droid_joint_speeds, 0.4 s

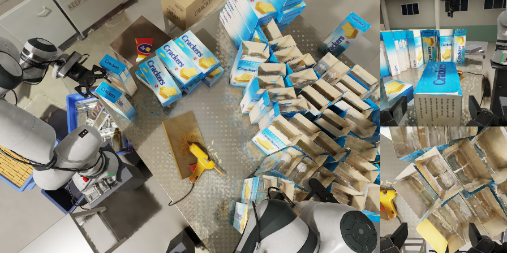R joints 7 -23 -4 -128 -1 105 4, 432 -281 396, 0 0 -100, 0 -100 0, 89. L joints 101 25 -26 -126 -29 79 156, 229 525 217, 31 -93 -18, -95 -31 -2, 89. Camera 257 -41 1173, 16 20 -97, 77 -63 0

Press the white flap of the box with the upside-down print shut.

[0.00, 0.00, 0.00, 0.00, 0.00, 0.00, 0.00, 0.00, 0.20, 0.02, -0.16, 0.31, 0.12, -0.23, -0.17, 0.00]
